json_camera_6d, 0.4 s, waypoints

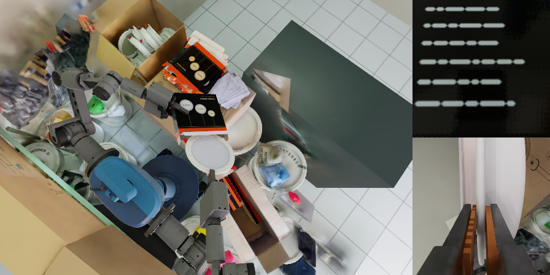R 17 118 717, -3 -74 67, -29 64 71, 5. L -87 -86 855, 88 47 9, -34 49 80, 41. Camera 1113, 1 -22 -98
{"right": {"position": [0.017, 0.118, 0.717], "rotation": [0.956, 0.178, 0.234, -0.293, 0.645, 0.706], "gripper": 0.005}, "left": {"position": [-0.087, -0.086, 0.855], "rotation": [-0.334, 0.734, -0.592, -0.343, 0.490, 0.801], "gripper": 0.041}}

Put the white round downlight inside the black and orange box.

{"right": {"position": [0.005, 0.106, 0.744], "rotation": [0.947, 0.194, 0.257, -0.322, 0.554, 0.768], "gripper": 0.000}, "left": {"position": [-0.087, -0.085, 0.855], "rotation": [-0.333, 0.735, -0.591, -0.346, 0.488, 0.802], "gripper": 0.028}}
